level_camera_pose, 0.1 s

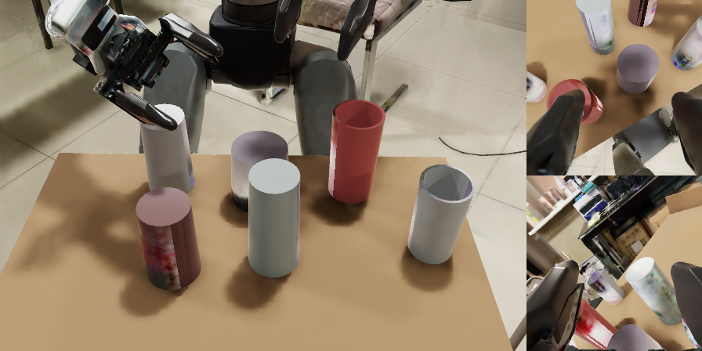R -69 277 443, 72 3 -69, -56 60 -57, 65. L 50 273 535, -33 74 -59, -85 4 53, 65. Camera 374, 0 66 76, 100 1 0
R483569361572503431444560443065 L513568384467574441415504553065

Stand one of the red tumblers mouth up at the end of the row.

L504572385471572437410501543065
